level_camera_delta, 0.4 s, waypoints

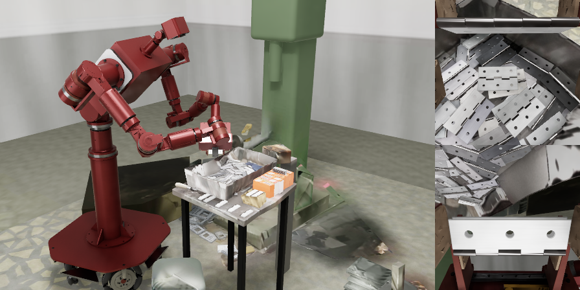R -9 692 1804, 0 71 70, -100 1 0, 63. L -10 703 1850, 0 64 -77, -100 0 0, 74. Camera 858, 0 34 94, 100 0 0

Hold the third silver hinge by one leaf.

R497501501500499500487 L501506481500500500501
